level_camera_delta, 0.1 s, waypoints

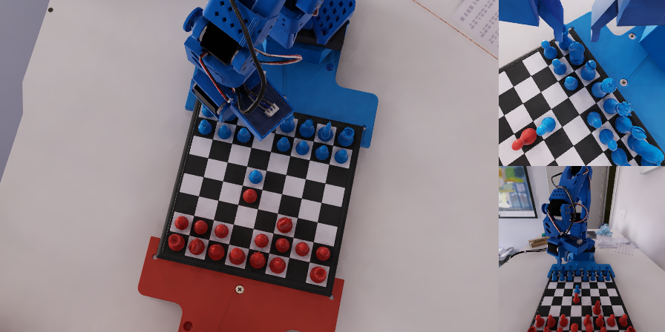R -26 650 226, 0 100 0, 75 0 66, 18. Camera 701, 0 97 23, 100 0 0

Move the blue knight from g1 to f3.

R499499499500501500499
